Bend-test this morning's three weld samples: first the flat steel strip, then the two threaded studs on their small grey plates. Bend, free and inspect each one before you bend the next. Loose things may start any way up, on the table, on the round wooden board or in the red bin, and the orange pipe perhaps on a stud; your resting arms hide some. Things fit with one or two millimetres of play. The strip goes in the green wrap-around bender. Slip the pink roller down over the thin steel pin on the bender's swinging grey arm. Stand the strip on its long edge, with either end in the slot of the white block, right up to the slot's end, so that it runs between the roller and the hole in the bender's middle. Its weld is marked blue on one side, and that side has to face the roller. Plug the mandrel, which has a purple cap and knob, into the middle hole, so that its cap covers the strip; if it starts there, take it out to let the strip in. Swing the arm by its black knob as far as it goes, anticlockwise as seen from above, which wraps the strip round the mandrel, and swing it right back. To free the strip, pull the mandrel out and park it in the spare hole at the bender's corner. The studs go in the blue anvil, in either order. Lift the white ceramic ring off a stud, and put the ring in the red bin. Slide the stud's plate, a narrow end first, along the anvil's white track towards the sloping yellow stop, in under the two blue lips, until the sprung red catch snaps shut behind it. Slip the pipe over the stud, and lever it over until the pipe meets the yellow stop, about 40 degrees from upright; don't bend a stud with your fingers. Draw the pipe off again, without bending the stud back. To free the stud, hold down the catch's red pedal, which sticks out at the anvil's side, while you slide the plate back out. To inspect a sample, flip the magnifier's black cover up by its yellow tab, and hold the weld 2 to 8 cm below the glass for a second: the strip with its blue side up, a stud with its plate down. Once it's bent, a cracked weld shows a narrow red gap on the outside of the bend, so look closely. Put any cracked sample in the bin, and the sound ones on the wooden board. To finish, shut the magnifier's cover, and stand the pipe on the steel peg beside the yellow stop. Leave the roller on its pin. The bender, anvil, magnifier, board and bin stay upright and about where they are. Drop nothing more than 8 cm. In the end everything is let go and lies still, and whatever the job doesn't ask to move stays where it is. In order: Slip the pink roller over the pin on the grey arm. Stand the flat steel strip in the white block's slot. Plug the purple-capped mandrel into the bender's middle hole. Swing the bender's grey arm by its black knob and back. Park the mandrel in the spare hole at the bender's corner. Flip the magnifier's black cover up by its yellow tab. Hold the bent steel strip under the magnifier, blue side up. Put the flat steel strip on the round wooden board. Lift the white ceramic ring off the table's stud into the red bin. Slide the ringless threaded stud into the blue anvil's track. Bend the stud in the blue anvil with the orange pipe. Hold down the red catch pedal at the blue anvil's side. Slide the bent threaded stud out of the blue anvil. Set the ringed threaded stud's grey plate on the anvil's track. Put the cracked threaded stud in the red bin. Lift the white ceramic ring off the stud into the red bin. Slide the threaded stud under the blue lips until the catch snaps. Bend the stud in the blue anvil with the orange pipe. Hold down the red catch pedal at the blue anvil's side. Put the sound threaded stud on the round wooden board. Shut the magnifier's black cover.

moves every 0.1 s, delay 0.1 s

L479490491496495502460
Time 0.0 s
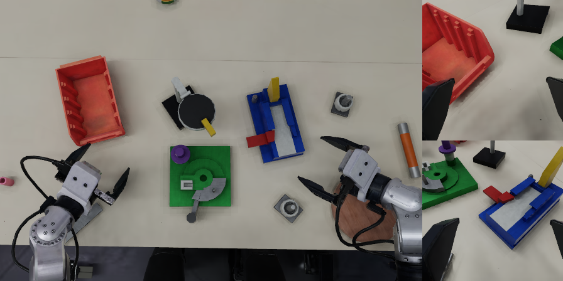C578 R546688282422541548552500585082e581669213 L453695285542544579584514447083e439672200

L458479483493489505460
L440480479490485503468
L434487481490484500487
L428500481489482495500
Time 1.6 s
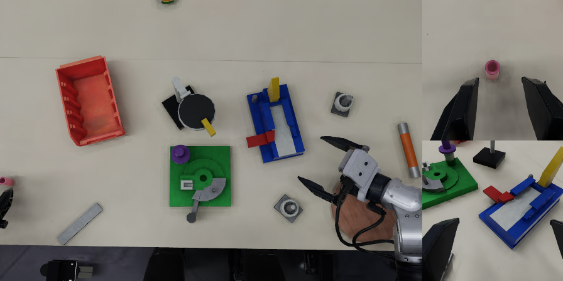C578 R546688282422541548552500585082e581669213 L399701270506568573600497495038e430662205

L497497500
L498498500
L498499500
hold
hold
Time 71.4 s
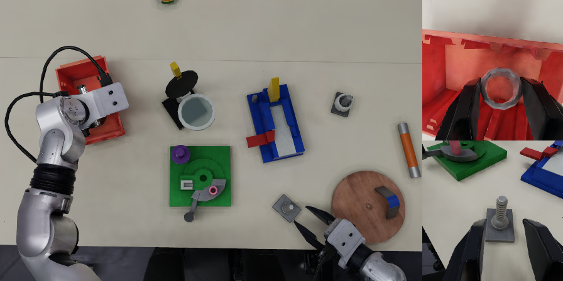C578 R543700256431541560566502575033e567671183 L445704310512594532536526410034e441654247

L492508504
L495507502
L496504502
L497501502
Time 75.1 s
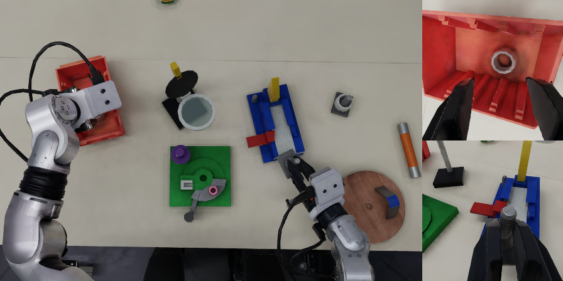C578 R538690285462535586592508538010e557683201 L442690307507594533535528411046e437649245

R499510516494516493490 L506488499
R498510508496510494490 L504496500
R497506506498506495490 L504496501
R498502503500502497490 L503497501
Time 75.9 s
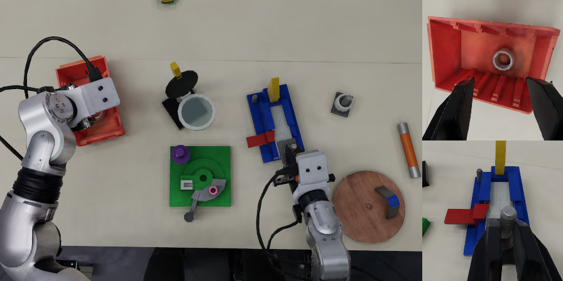C578 R538695289479544588598503522010e551686208 L443687306509594533535528411046e436647244

R498495502
R498496502
R498496502
R499497501
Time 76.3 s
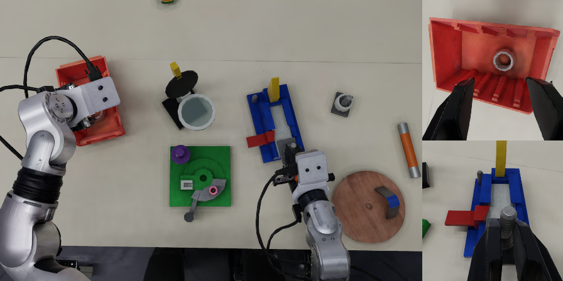C578 R538694290479543588597502522010e551686208 L443687307509594533535528411046e436647244

hold
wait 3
R500503501
R499506502501501499490
R499507502
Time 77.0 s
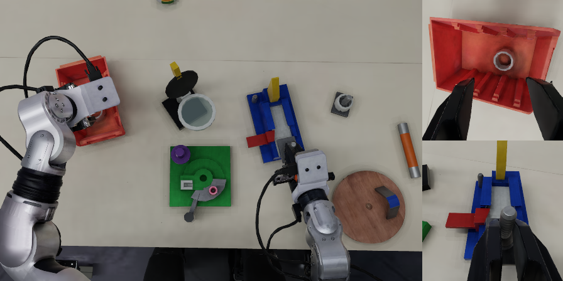C578 R538694290479542589597501522010e551686208 L443687307509594533536528411046e436647244

R500508501
R500509500
R500509500
R500506502
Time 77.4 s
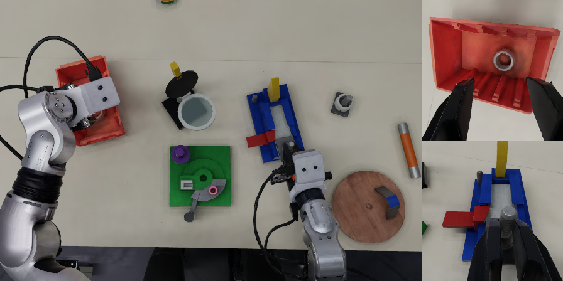C578 R537696290480541589598501522010e551686207 L443687307509594533536528411046e436647244

R500502505
R499501506
R499502506
R499503506
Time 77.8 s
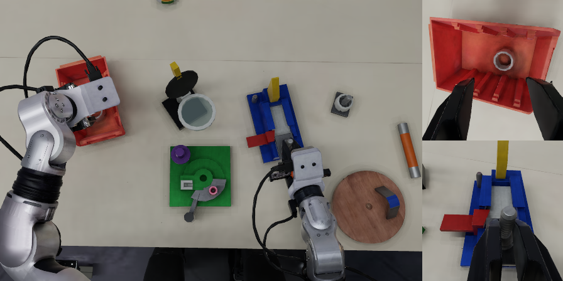C578 R537696292480541589598500522010e551686209 L443687307509594533536528411046e436647244

R498502506
R498502506
R498502507
R498502506
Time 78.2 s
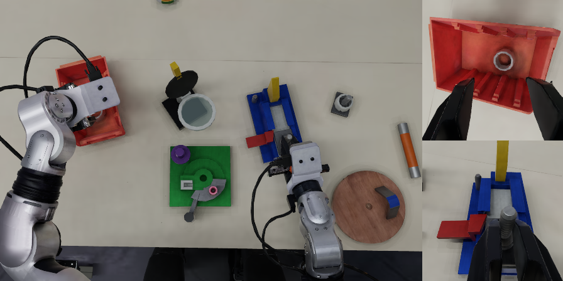C578 R537697295480541589598500522010e550686211 L443687307509594533536528411046e436647244

R498502506
R498501507
R498501506
R498501506
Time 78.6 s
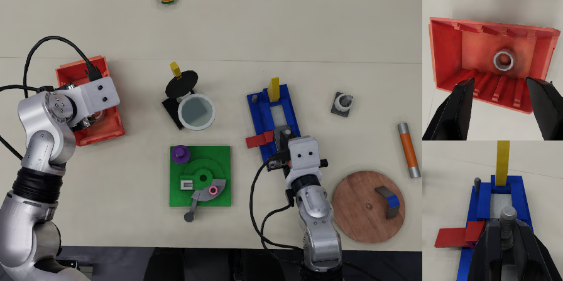C578 R536697297480541589598500522010e550686213 L443687307509594533536528411046e436647244

R498501507
R498502507
R498502506
R498501507
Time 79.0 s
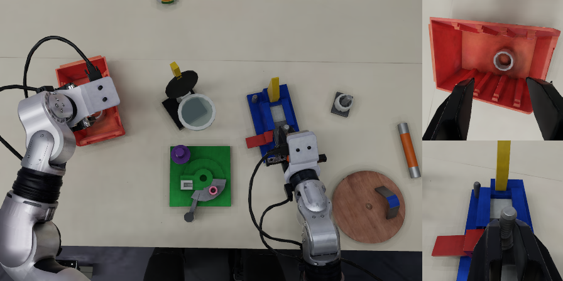C578 R535697299480541589598500522010e550686216 L443687307509594533536528411046e436647244

R498501506
R498501507
R498501507
R498501506
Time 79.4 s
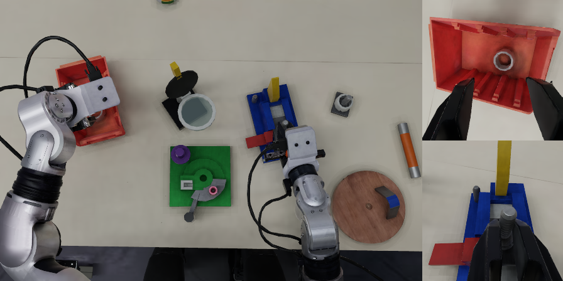C578 R535697302480541589598500522010e549686218 L443687307509594533536528411046e436647244

R498501507
R498501508
R498502507
R498501506
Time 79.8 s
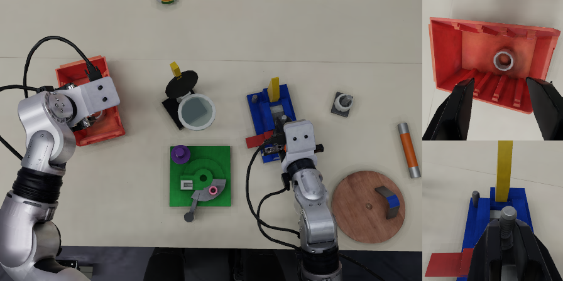C578 R534697304480541589598500522010e549685220 L443687307509594533536528411046e436647244

R498501507
R498502506
R498502507
R498501508
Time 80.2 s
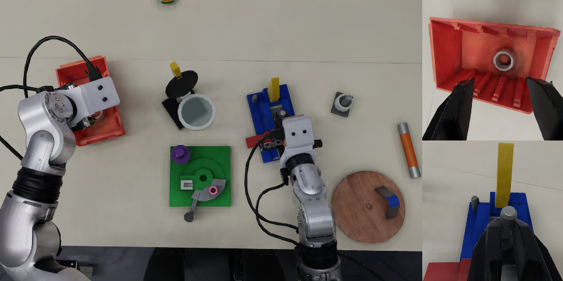C578 R534697306480541589598500522011e549685222 L443687307509594533536528411046e436647244

R498502507
R499502503
R500500500
hold
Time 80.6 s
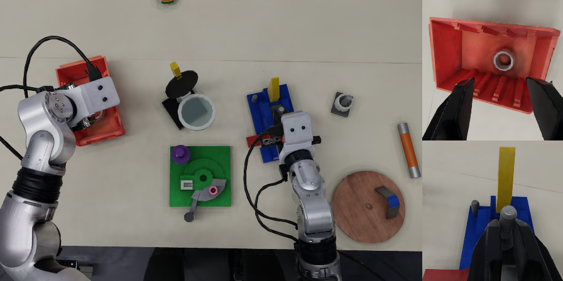C578 R533697308480541589598500522010e548685223 L443687307509594533536528411046e436647244

hold
hold
R500500500500500500520 L512492481497508493500
R500500500500500500520 L524484461494516486500
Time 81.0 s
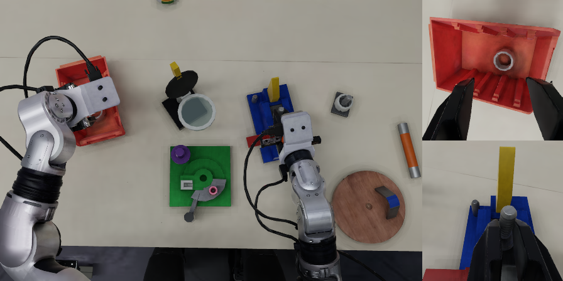C578 R533697308480541589598500522014e548685223 L443686305511594532535527410046e435646242

R502496491500500500515 L541483448495519478500
R505491482 L554484447497518473500
R505488475 L562489452501510469500
R505487474 L565490459505503468500e489501463
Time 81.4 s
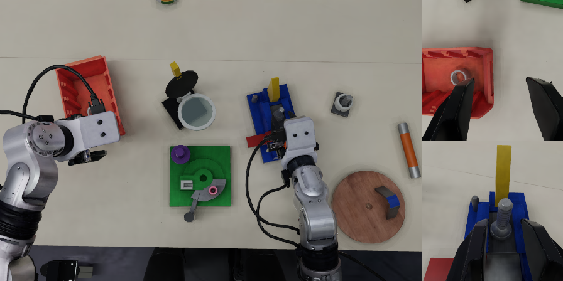C578 R535694303481541589598500521029e551685221 L457683285542588521524512404046e429646230

R525486478496494497500 L566495468508496469500e493512466
R545484483492488494500 L565496474509492470500
R561489485486487491500 L565499479511488471500
R562494484481488491500 L562502480510486473500
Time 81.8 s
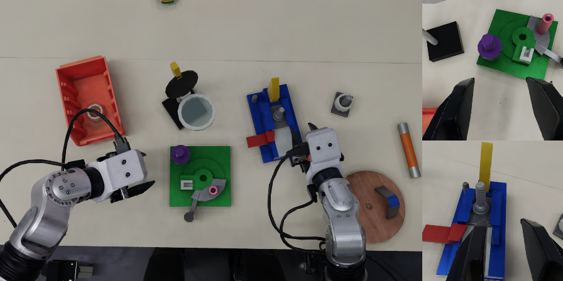C578 R548689296474550583594494533029e563681219 L480684275569565533536508407046e428654219

R564502483478492492500 L564500481510486475500
R567507484476496492500 L567499481508486476500
R567511487478501494511 L558493495506486479500
R568511490480504495511 L545487511505485481500
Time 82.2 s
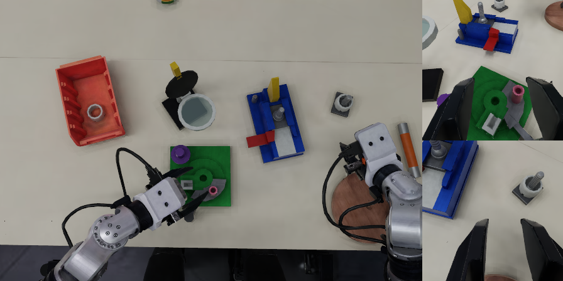C578 R571691289476574563590493542034e580667222 L502681271576536554556504417046e436670213

R567515492482507497507 L525488521504486486500
R569516494484511498500 L511493523503488490500
R561518496486515499500 L503499519501491495500e508505507
R555518496488518499500 L503499512501494496500e504502505
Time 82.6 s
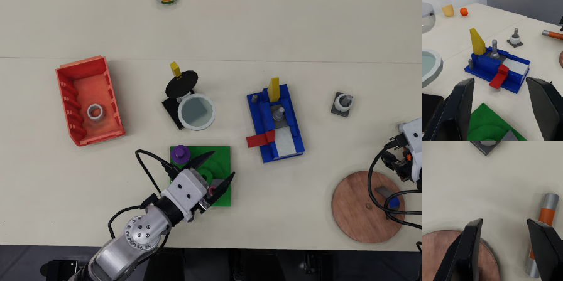C578 R591697287482586548594500535040e586658225 L507676281570521568570501428046e444678217

R540515496491517500500 L504502502500498497500
R530513496493517500500 L505503497499501497500
R518508498496512500500 L505502495499502498500
R513505498498510499500 L504503495
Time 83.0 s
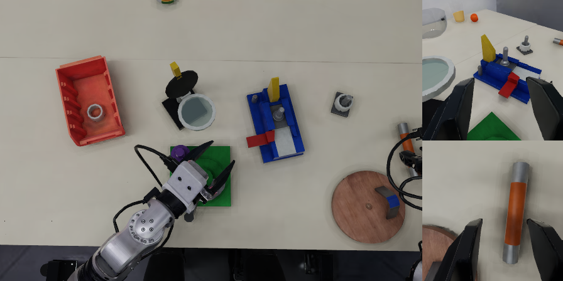C578 R600702287488590542598504519040e585656230 L507676283568519570572501430046e445679218

R510501498499506499500 L504503494
R508497499500504499500 L504503494
R508495500501503499500 L503502495
R508496499 L503500497
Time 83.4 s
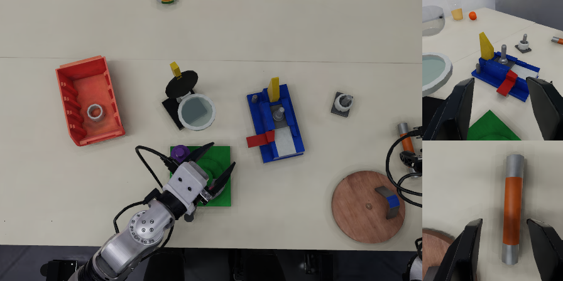C578 R600703287490591541599504516040e584656231 L507677282569520570571500430046e445679218

R507496500 L502499498
R506496500
R505498500
R502499500
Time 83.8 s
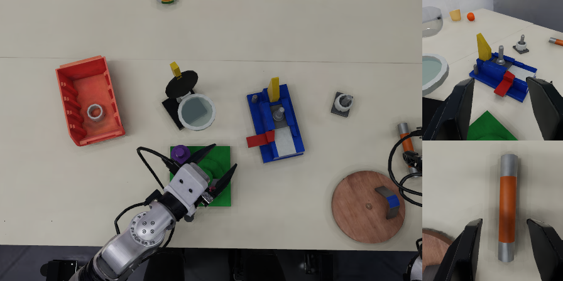C578 R602703287491591541599503514040e584656231 L508676282570519569571499429046e445679217

hold
hold
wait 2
R502509504
R503518508501500501500
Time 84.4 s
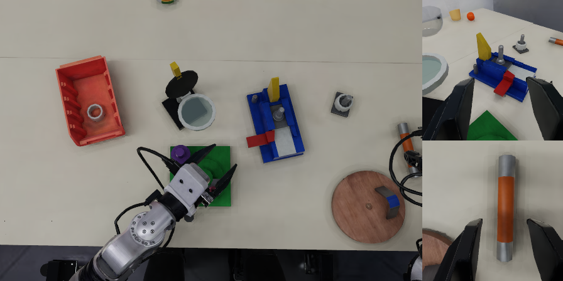C578 R602703287491590542599503514040e584656232 L508676282570519569571499429046e445679217

R502523509
R501524506
R500517504
R500511502
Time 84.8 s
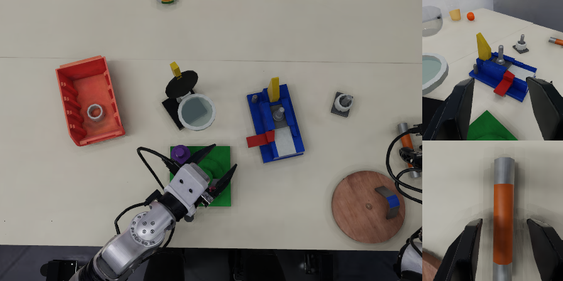C578 R603710290491590543599504513040e581657236 L508676282570519569571499429046e445679217

R499506501499499500468
R498503501499499500468
R498502501499499500481
R497502500499499500491
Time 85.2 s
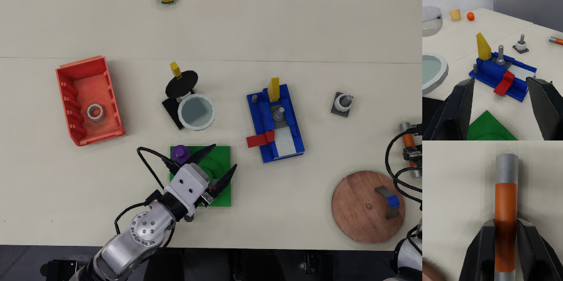C578 R603711290491590543599504513018e580657237 L508676282570519569571499429046e445679217

R497502500499499500491
R497502500499499500491
R498488500
R498474500
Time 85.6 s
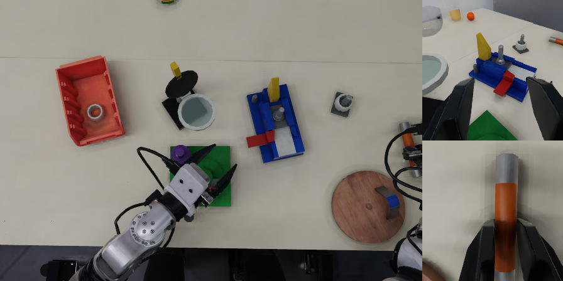C578 R603710290491590542599504513018e581657237 L508676282570519569571499429046e445679217

R487476505502489501490
R475487510504480502490
R466497511504473501490
R465499510503471498490
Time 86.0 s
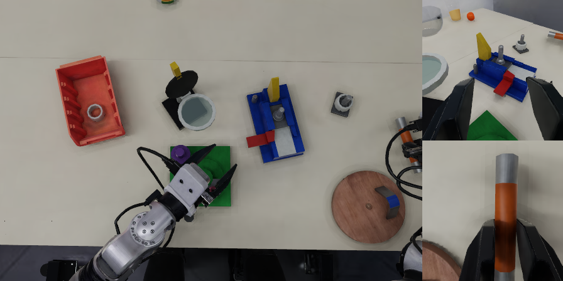C578 R597704293482589542595504531018e582656236 L508676282570519569571499429046e445679217

R463502505501471498490
R464503502500473499490
R465504498500475500490
R467504496499476501490
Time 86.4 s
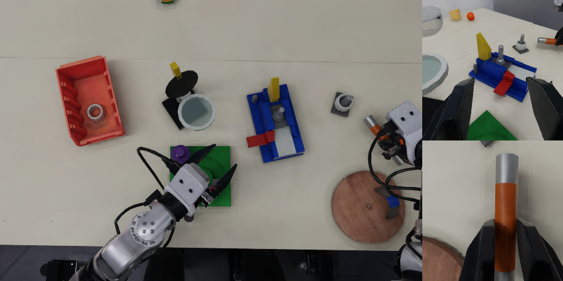C578 R585706294471589534580503560018e581657236 L508676282570519569571499429046e445679217

R469504494500477500490
R471504493499478500490
R476504494500482499490
R482505495500487498490
